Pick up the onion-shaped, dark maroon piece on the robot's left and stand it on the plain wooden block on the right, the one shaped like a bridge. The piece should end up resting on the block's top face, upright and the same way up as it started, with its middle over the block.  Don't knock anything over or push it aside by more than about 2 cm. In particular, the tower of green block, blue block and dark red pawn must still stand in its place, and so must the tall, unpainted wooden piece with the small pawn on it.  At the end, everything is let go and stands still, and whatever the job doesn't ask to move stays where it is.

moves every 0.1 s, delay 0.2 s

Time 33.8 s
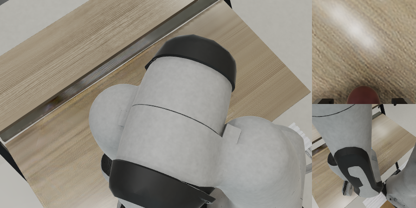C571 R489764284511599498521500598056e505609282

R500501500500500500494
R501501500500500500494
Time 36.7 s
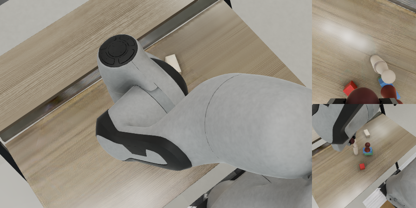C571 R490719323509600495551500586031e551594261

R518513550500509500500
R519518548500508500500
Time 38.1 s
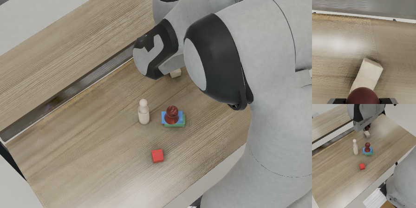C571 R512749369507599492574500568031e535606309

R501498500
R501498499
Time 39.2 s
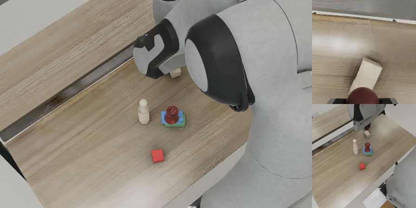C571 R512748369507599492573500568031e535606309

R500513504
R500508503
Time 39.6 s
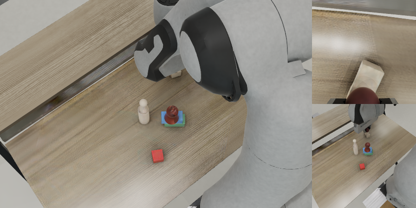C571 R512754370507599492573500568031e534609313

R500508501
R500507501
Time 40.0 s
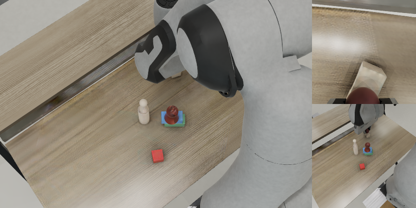C571 R513756370507599492573501568031e533611315

R500503502
hold
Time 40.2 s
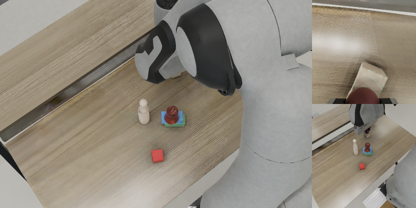C571 R513757370507599492573501568031e533611315

hold
hold
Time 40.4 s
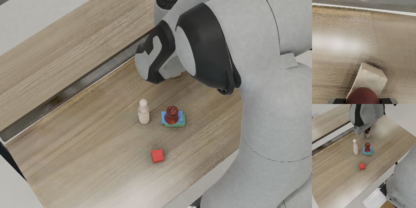C571 R513758370507599492573501568031e533611316

R499501500500500499517
R500501500500500499517
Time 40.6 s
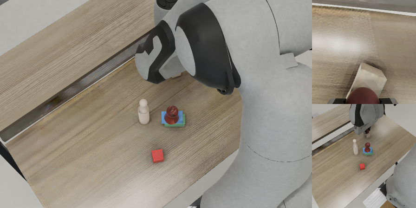C571 R513758370507599492573500568031e532611316

R500500500500500500512
hold
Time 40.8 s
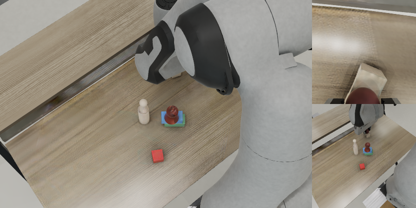C571 R512758370507599492573500568043e532612316

hold
hold
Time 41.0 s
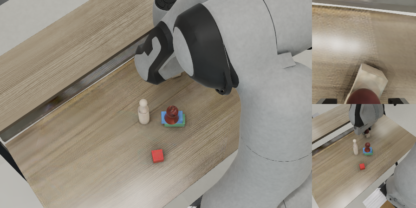C571 R513758370508599492573500568048e532612316

hold
hold
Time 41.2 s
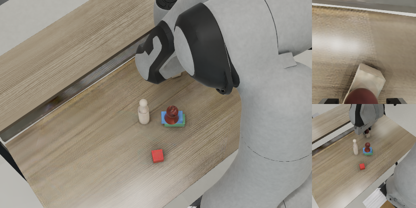C571 R513758370507599492573500568046e532612316

R500495500500500500516
R500490500500500500516
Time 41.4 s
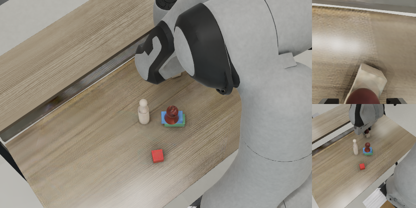C571 R513758370507599492573500568046e532612316

R499471501500500500519
R498455501500500500509
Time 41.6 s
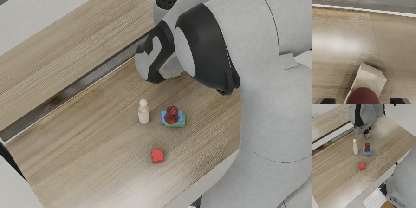C571 R513757370507599492573500568058e533611315

R498442501500500500513
R498441500499500500507
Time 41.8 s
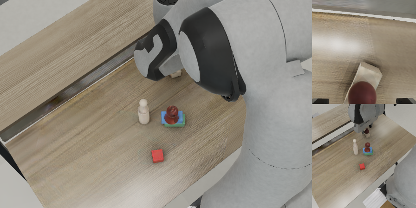C571 R512750371507599493573500568068e534608310

R499468500499500500505
R500492500
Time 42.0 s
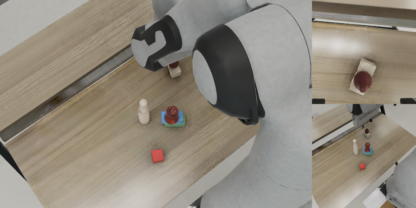C571 R512738371507600493573500568075e538602301

R500508500
R500505501
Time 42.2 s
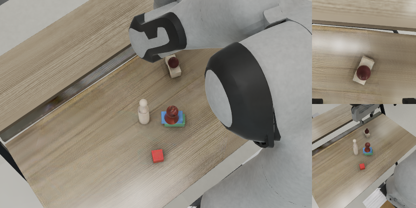C571 R512731371507599492573500568077e540599296

R500498502
hold
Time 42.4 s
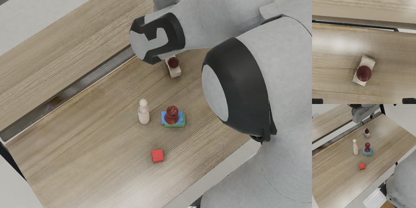C571 R512733371507599492573500568077e539600297

hold
hold
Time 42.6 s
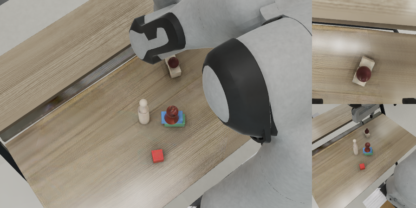C571 R512733371507599492573500568077e540600297

hold
hold
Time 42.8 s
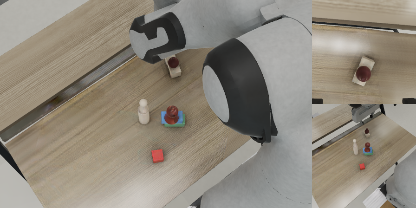C571 R512733371507599492573500568077e540600297

hold
hold
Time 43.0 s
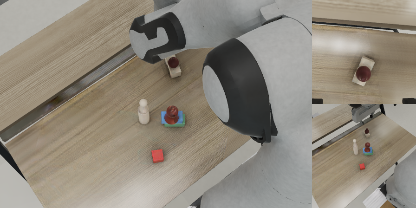C571 R512733371507599492573500568077e540600297

hold
hold
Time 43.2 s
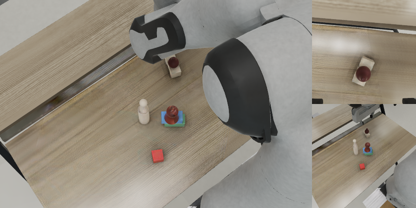C571 R512733371507599492573500568077e540600297

hold
hold
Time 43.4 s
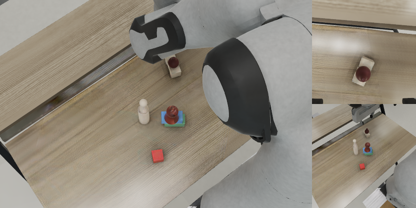C571 R512733371507599492573500568077e540600297

hold
hold
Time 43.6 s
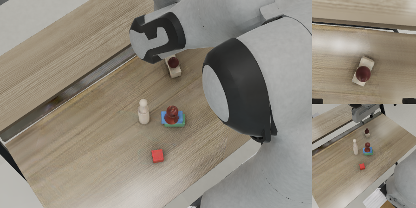C571 R512733371507599492573500568077e540600297

hold
hold
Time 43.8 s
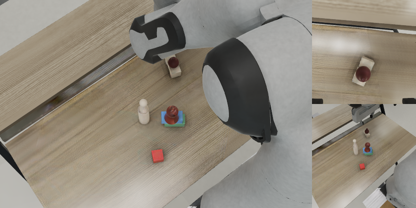C571 R512733371507599492573500568077e540600297

done
